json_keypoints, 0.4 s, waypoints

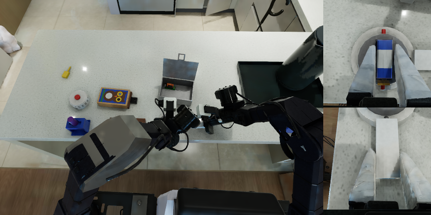R 333 -31 16, -2 82 -58, 100 3 1, 26. L 335 60 41, 62 0 -79, 2 -100 1, 19. Camera 72 74 691, 43 2 -90, 4 -100 0
{"right": {"points": [335.3, -129.4, 85.7, 309.7, -32.1, 16.3, 355.4, -30.7, 16.6]}, "left": {"points": [260.6, 59.2, 135.8, 335.2, 40.3, 41.7, 334.3, 79.0, 41.1]}}

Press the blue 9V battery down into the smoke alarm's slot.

{"right": {"points": [336.4, -129.3, 85.8, 322.6, -31.8, 16.5, 342.6, -31.0, 16.4]}, "left": {"points": [260.5, 58.5, 137.0, 335.4, 31.8, 43.2, 334.1, 85.9, 42.3]}}
